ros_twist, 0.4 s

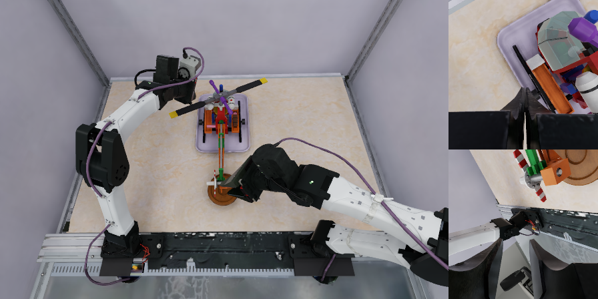R 134 -13 201, 34 67 -66, -41 -53 -74, 34. L 509 117 163, 67 -40 -62, -51 -86 1, 0. Camera -114 -18 855, 49 2 -87, 0 -100 -2

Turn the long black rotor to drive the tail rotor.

right_twist: {linear: {x: 0.000, y: 0.000, z: 0.000}, angular: {x: 0.00, y: 0.00, z: 0.00}}
right_gripper: {position: 0.034}
left_twist: {linear: {x: -0.121, y: -0.017, z: -0.002}, angular: {x: -0.01, y: 0.00, z: 0.01}}
left_gripper: {position: 0.000}
